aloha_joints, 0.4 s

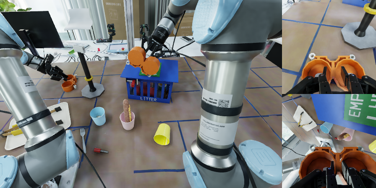R joints 91 -69 75 -51 -55 -8, 458 -71 307, -60 57 -56, -30 -81 -50, 23. L joints -57 -130 -83 -76 52 119, 690 469 65, 13 -65 -74, -98 -20 0, 32. Camera -144 -25 651, 73 -3 -68, -6 -100 -2
[-0.994, -2.261, -1.452, -1.330, 0.902, 2.071, 0.39, 1.596, -1.205, 1.301, -0.893, -0.955, -0.144, 0.27]

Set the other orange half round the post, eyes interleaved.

[-0.996, -2.281, -1.461, -1.302, 0.899, 2.058, 0.38, 1.596, -1.205, 1.301, -0.893, -0.955, -0.144, 0.00]
